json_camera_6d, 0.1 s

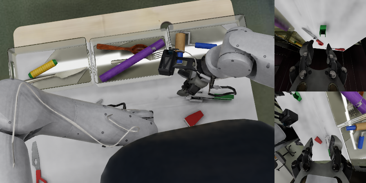R 133 -19 978, -41 30 86, 27 -86 43, 56. L -97 111 1017, -41 4 91, 4 100 -3, 39. Camera 1117, 0 -16 -99
{"right": {"position": [0.133, -0.019, 0.978], "rotation": [-0.870, -0.407, -0.278, 0.267, -0.863, 0.429], "gripper": 0.056}, "left": {"position": [-0.097, 0.111, 1.017], "rotation": [0.912, -0.021, 0.409, 0.037, 0.999, -0.032], "gripper": 0.039}}

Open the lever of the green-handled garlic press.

{"right": {"position": [0.151, -0.009, 1.001], "rotation": [-0.909, -0.327, -0.257, 0.222, -0.904, 0.364], "gripper": 0.056}, "left": {"position": [-0.098, 0.111, 1.017], "rotation": [0.912, -0.022, 0.409, 0.038, 0.999, -0.032], "gripper": 0.040}}
